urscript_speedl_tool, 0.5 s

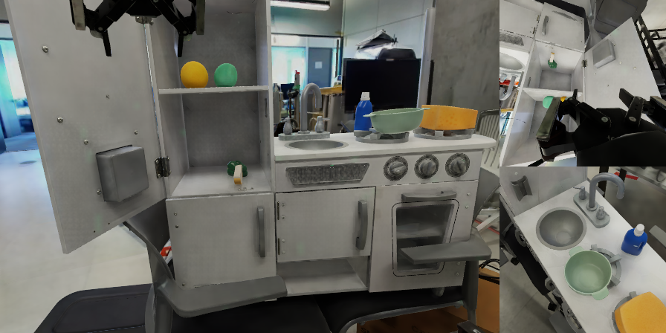R -144 -67 416, -31 65 70, -91 0 -40, 88. Camera 215, -1 24 97, 100 5 0

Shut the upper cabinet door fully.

speedl(in_tool([-0.039, 0.138, -0.039, -0.02, 0.00, 0.00]), a=5)
rq_move(0)
